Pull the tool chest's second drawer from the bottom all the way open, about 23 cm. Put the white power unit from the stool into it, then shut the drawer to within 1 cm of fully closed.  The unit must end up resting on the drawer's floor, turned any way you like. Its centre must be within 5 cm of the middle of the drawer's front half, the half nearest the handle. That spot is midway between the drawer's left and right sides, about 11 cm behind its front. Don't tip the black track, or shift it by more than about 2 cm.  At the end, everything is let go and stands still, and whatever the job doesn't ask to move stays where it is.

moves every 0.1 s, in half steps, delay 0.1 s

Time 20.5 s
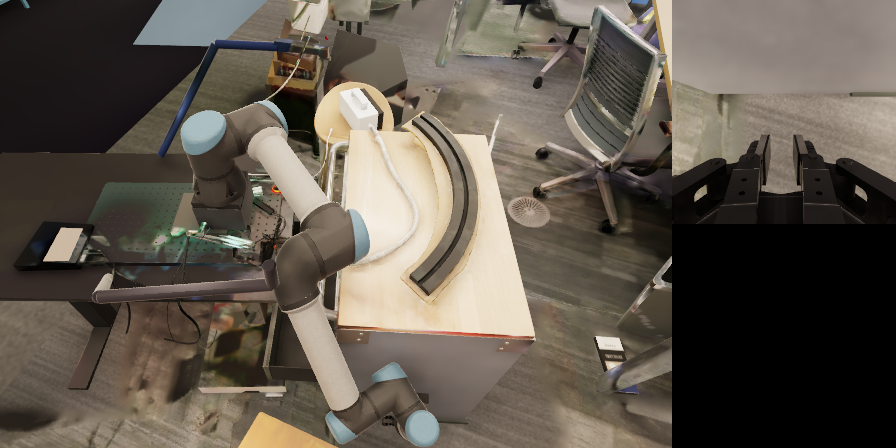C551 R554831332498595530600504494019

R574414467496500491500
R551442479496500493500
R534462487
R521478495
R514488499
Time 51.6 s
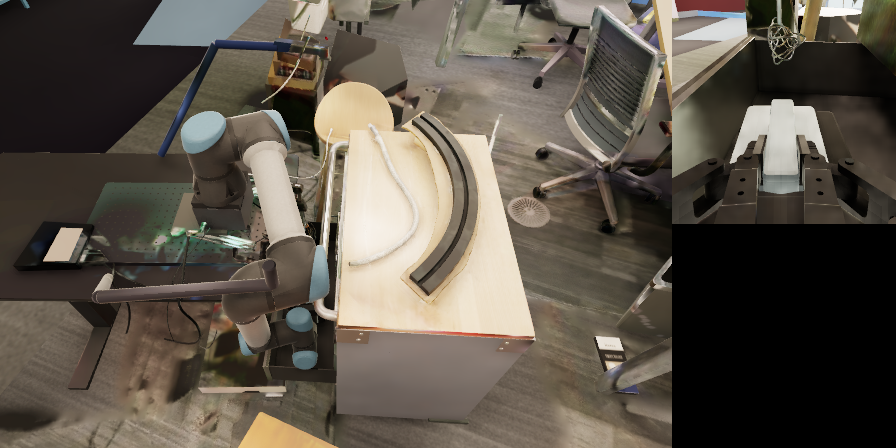C551 R479842444497529596600499504021

R499506511
R499504511
R498502509
R498502507
R499502504
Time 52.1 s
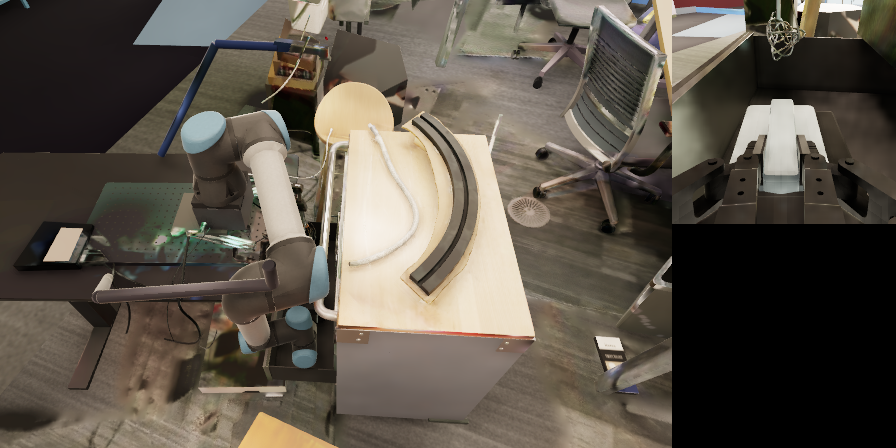C551 R479843445497530595600499503021

hold
hold
hold
hold
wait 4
R500498498500498500522
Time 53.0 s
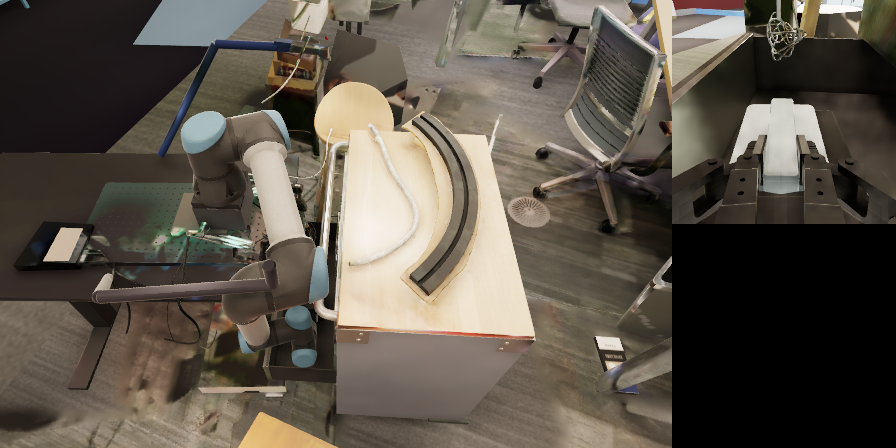C551 R478843446497530595600500503021

R500498498500500500522
R501492494502500500522
R501486489504500501522
R501470477513500501521
R502456465516500500507
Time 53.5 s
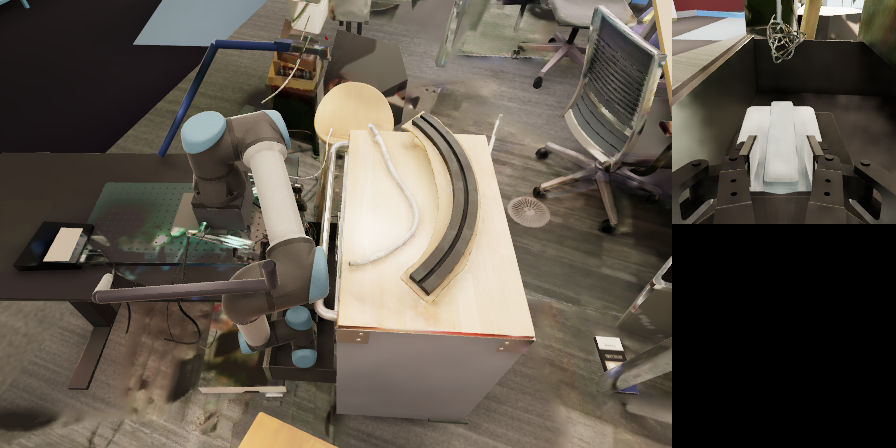C551 R478843446497529596600500503036

R505452447518490491500
R507454430518480481500
R508454416521476468500
R508452405522476457500
R495436404533476451500
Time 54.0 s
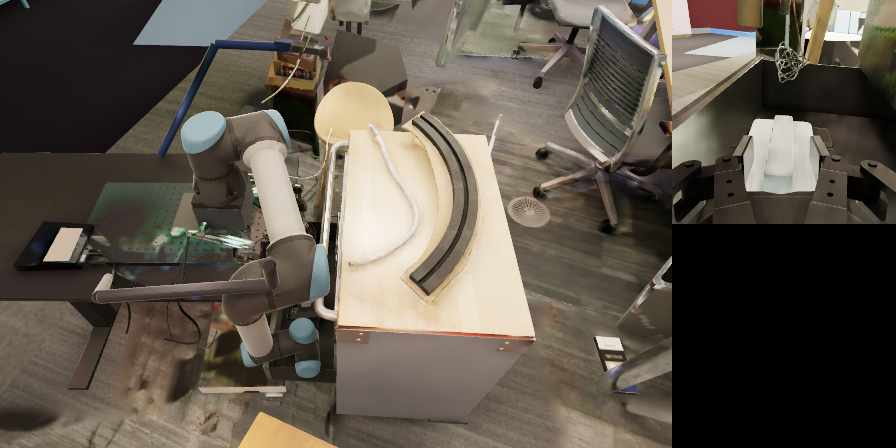C551 R479837440494521598600495508043

R481420408544474446500
R455410410552476442460
R435404413555480441460
R414412418555490439460
R398424422551500438490
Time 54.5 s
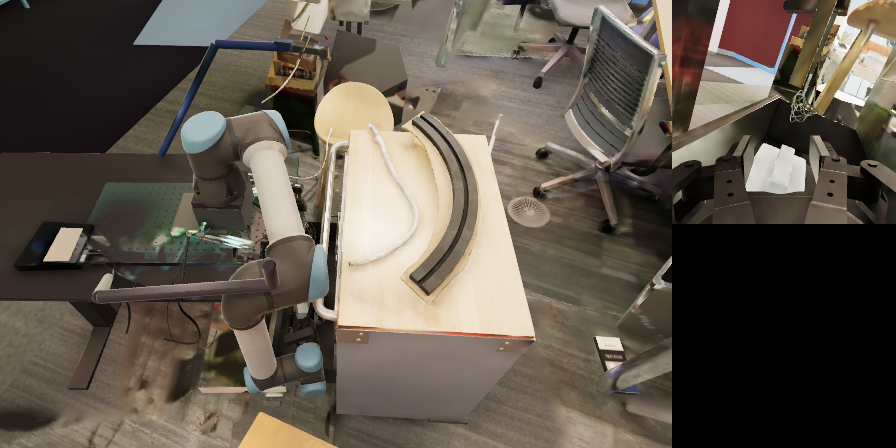C551 R475824424483501599591462516039

R390442428544512438465
R384456432538520437480
R382472439529526435495
R383482442522530437500
R385494450515532436500
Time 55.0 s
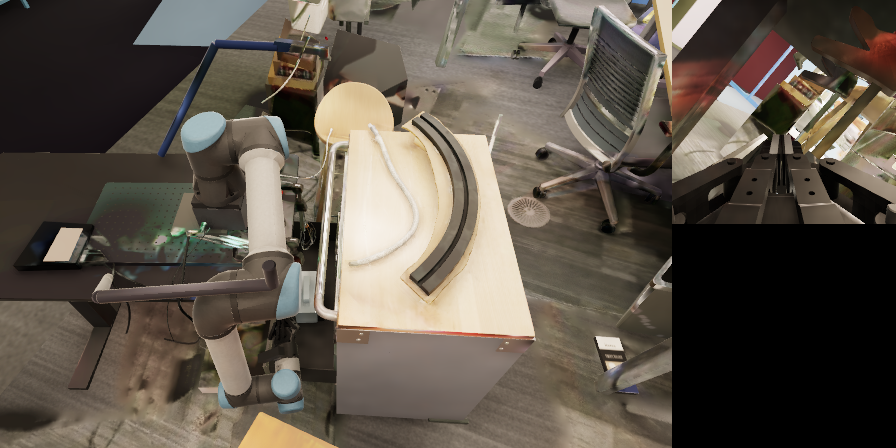C551 R459815413486484598574433500002

R386504456509534438500
R393520467505536437499
R397534476501536438499
R412558493497538437499
R423578507494538435499
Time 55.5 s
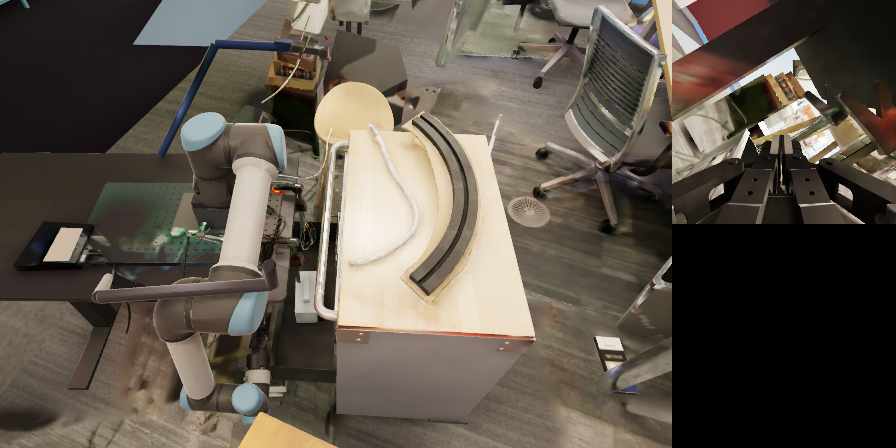C551 R443816406498482598547413485001

R449604525488540435499
R469624541486542434499
R500640549478548435499
R522648554474554436499
R537634549473554443499
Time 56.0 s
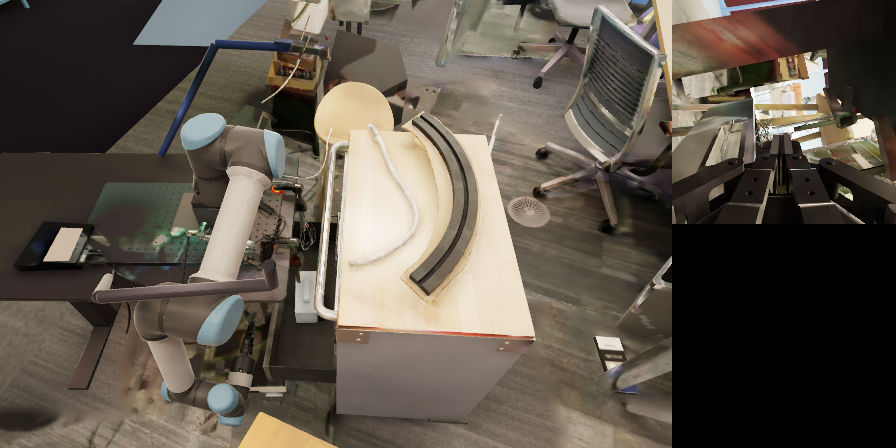C551 R436831409514486598511402485001

R545618542473552451499
R541588531478540462499
R534564522483532473499
R524540515488520484499
R515524511494512491499
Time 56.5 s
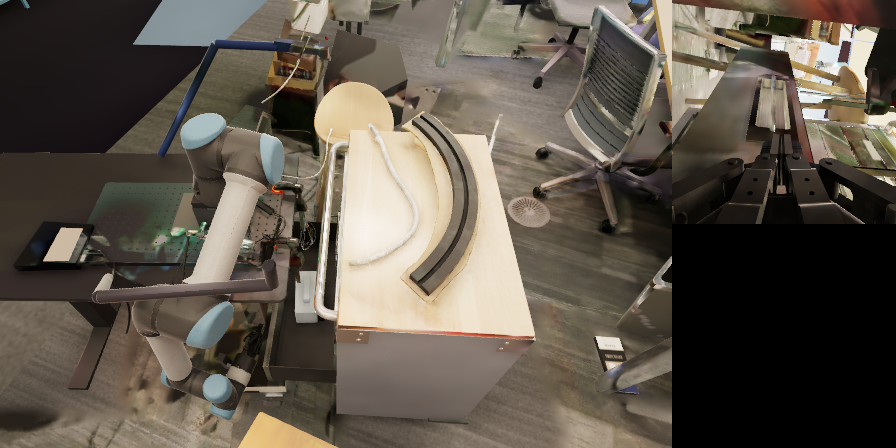C551 R441847414534493594485401498001

R508514508497506495499
R506508507
R503506505
R503504505
R501504504
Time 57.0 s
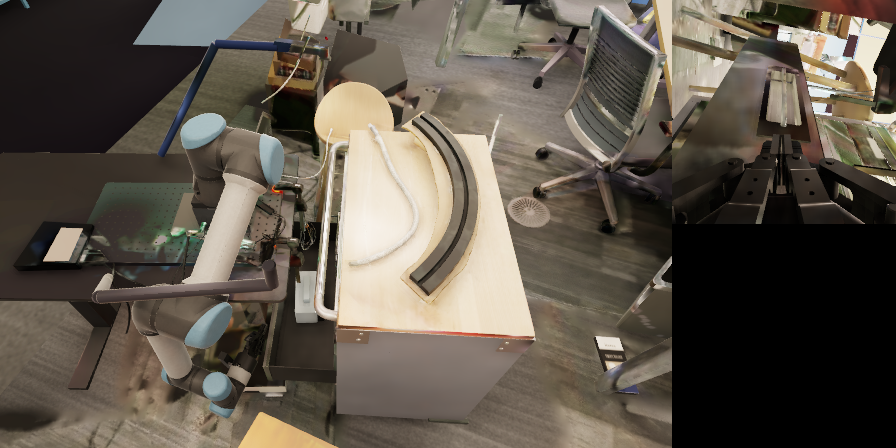C551 R443849415537493593482402500001

R501502504
hold
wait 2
R508500498500502502499
R514500499
R536500497500506502499
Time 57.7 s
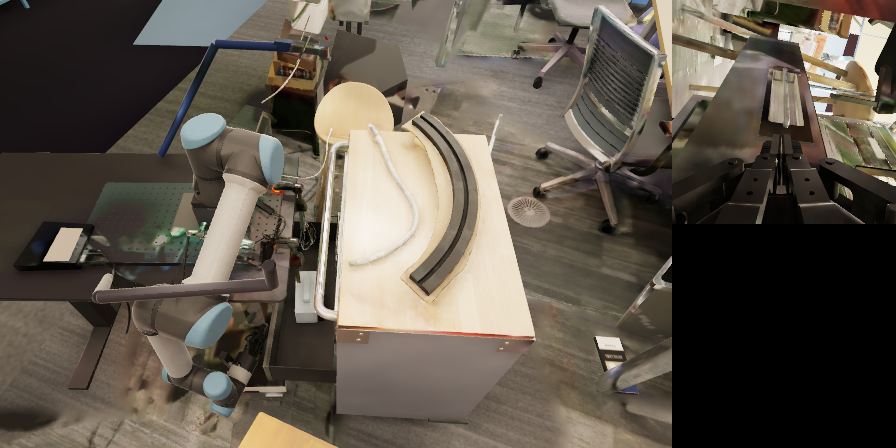C551 R443849415538494592482402500001

R555498497500508502499
R583498496503512503499
R606498494503516503499
R624498494503518505499
R636498493503520505499
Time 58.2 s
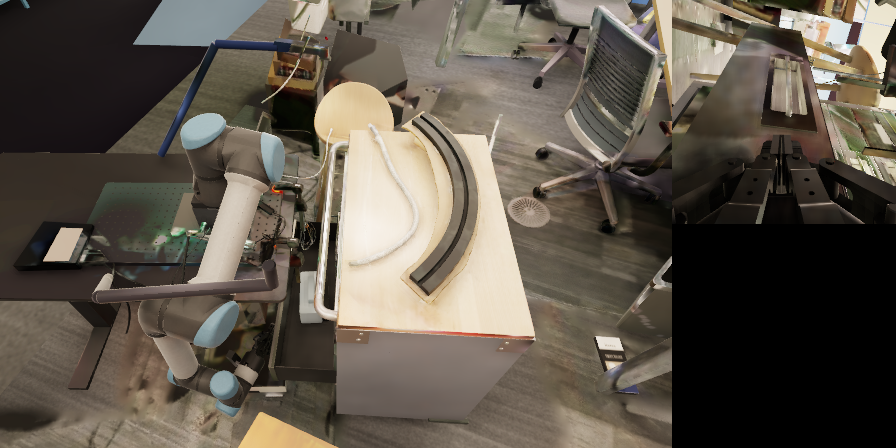C551 R452849415543493590483401501001

R643498494503520505499
R647498493504522507499
R648498492504522507499
R648498492504522507499
R644498491503520505499
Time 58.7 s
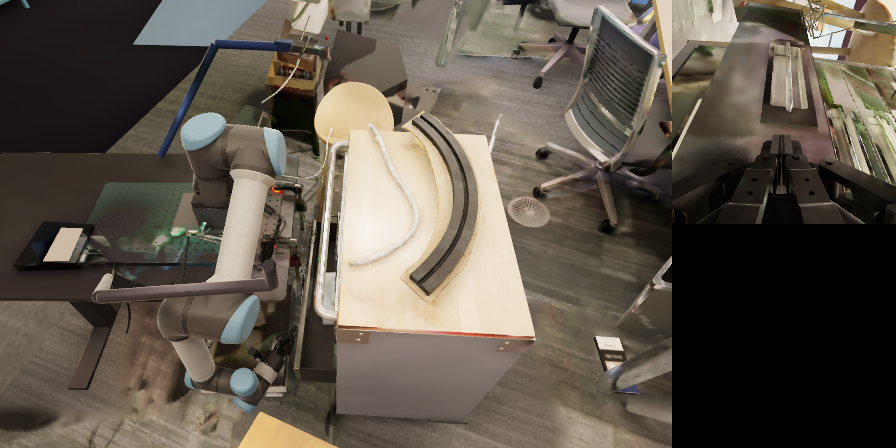C551 R473849414553493585486401501001

R640498492503520505499
R626498492501518506499
R615498492501516506499
R595498493501514504499
R581498492501512504499
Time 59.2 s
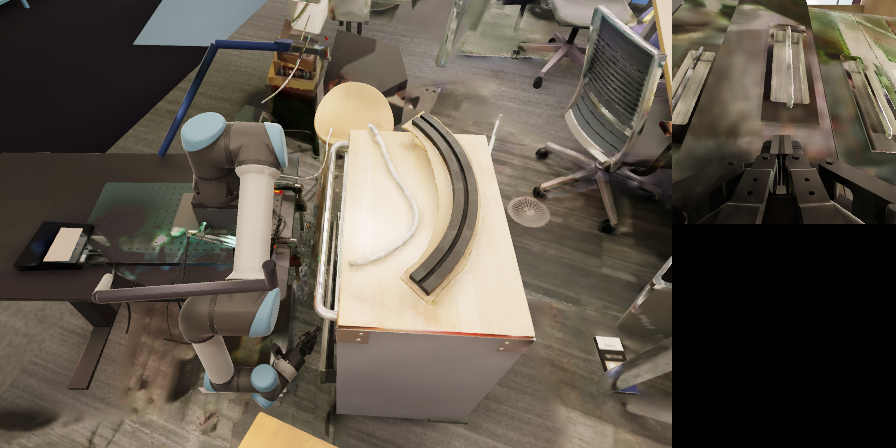C551 R493850413561494579489401500001

R562496491500508502499
R545496491500506502499
R531496492
R519496493
R511496493
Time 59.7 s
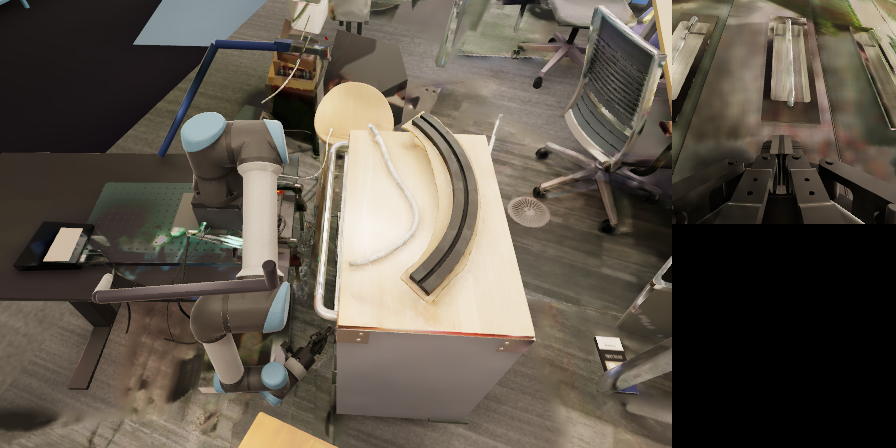C551 R502850413565494576491400500001

R506496492
R504496493
R502496493
R502498493
R501498494
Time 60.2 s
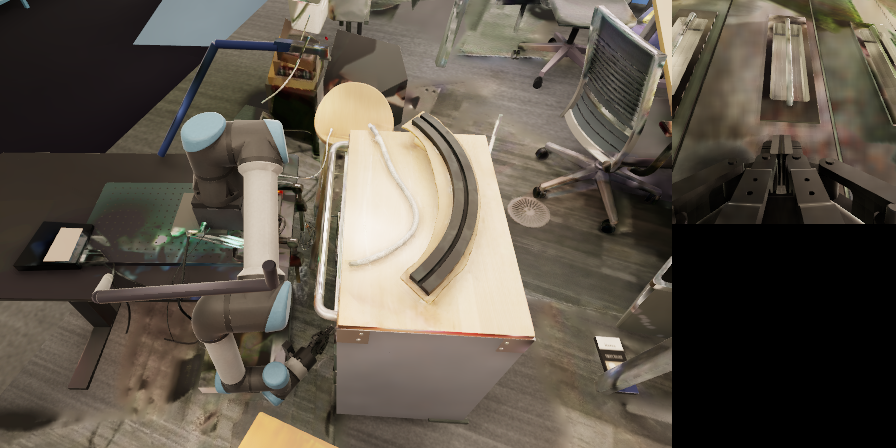C551 R503849413565494576491400500001

hold
hold
hold
hold
hold
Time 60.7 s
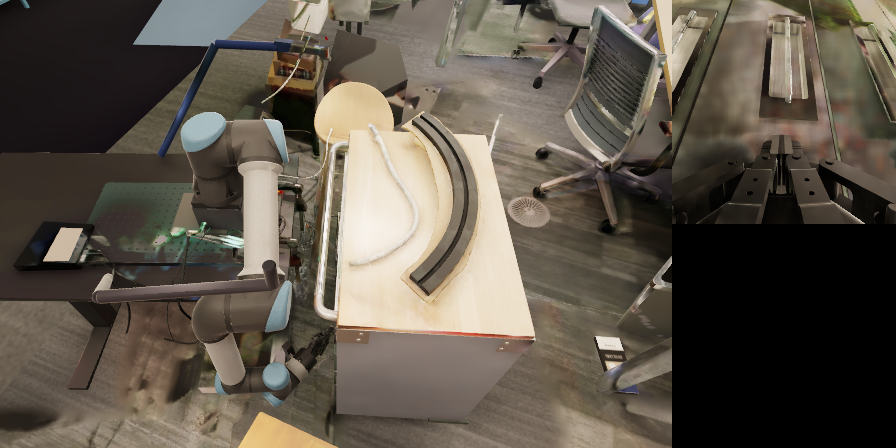C551 R503849412565494576491400500001

hold
R487502499
R474502496501502498499
R446500491501504494540
R422500486502506491540
R419500487501506489540
R423502490502506491540
R446502497501504494540
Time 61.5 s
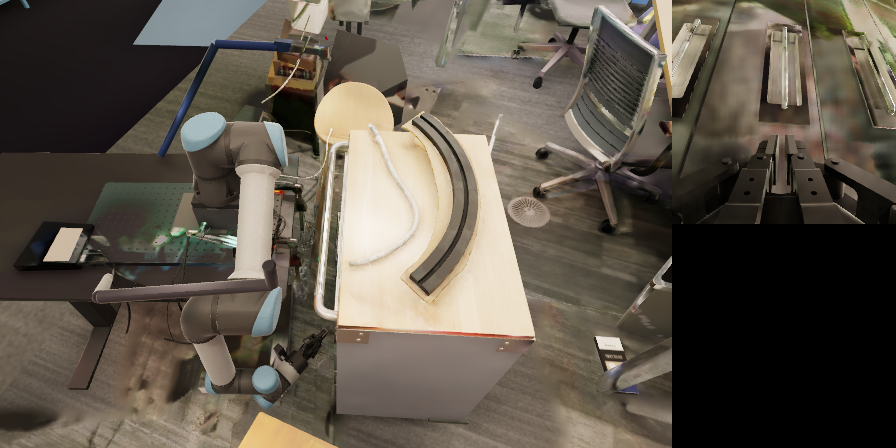C551 R495849409566492574488401501015

R466502502501502496540
R481502507501500498540
R492502508501500498540
R496502509502500500540
R499502511502500500531
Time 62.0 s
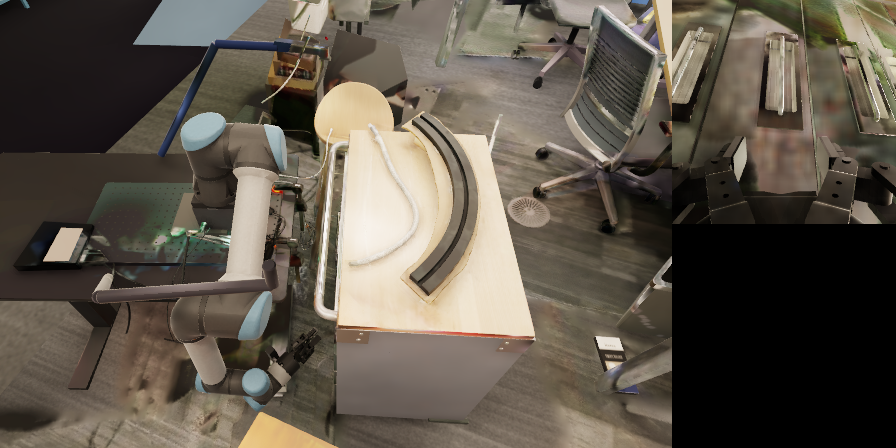C551 R489849408567491574486401501061

R500502510502500500517
R500502508502500500506
R501502506
hold
hold
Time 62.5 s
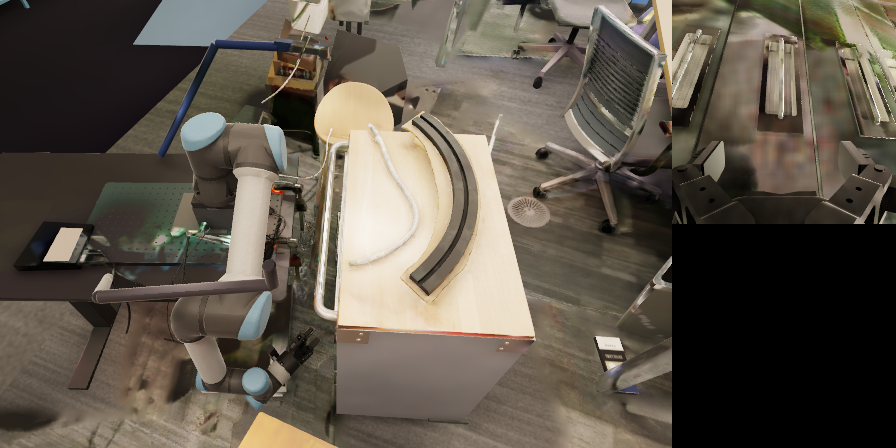C551 R489849409567490574486401500085

hold
hold
hold
hold
hold
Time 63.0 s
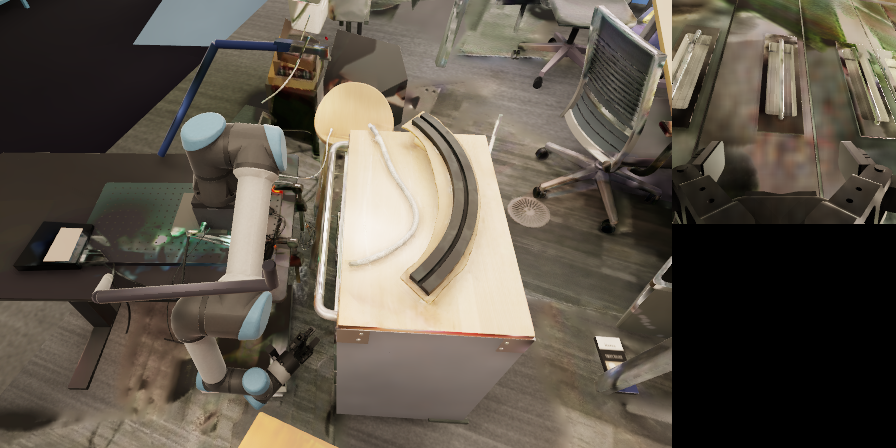C551 R489849409567490573485401500085

hold
hold
hold
hold
hold
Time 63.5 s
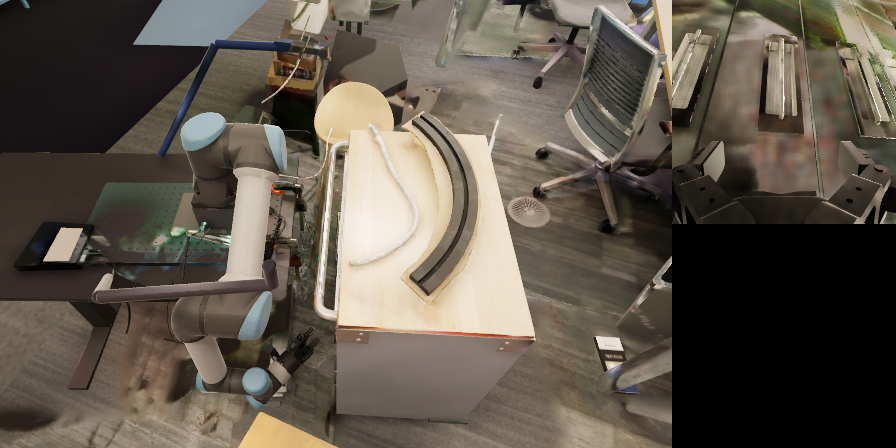C551 R489849409567490573485401500085

hold
hold
hold
hold
hold
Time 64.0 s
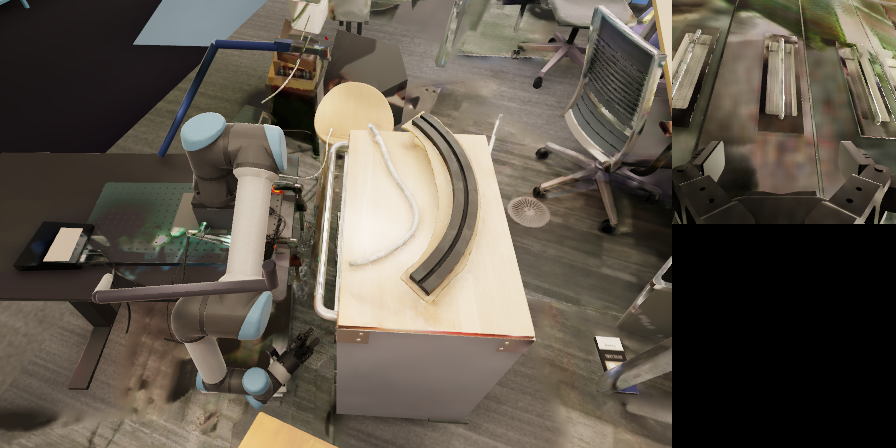C551 R489849409567490573485401500085

done
